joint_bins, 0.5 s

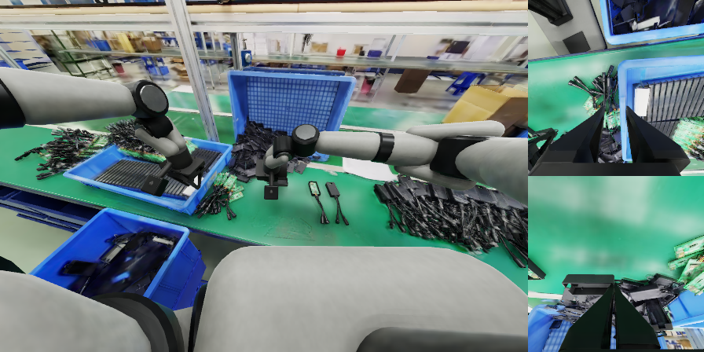R joints -61 31 -70 -113 -46 -15 -79, 446 37 65, 27 0 -96, 3 100 0, 1. L joints -88 70 -85 -104 -76 -72 -11, 366 284 131, 0 0 -100, 34 94 0, 33. Torso joints 520. Base. Camera 62 61 482, 70 0 -72, 1 -100 0

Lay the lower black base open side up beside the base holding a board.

124 132 113 121 139 209 114 0 126 127 126 129 128 129 129 96 128 128 128 128
